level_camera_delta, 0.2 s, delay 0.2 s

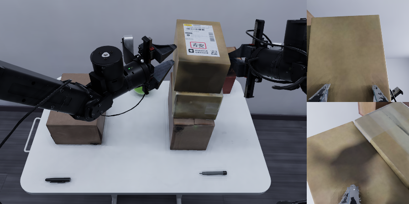R 190 396 486, -52 45 73, -2 84 -54, 0. L 54 408 498, 78 -1 62, 3 -100 -5, 44. Camera 698, 2 76 65, 100 -2 0

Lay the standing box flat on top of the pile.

R477499491504486507500 L518503478503513499501
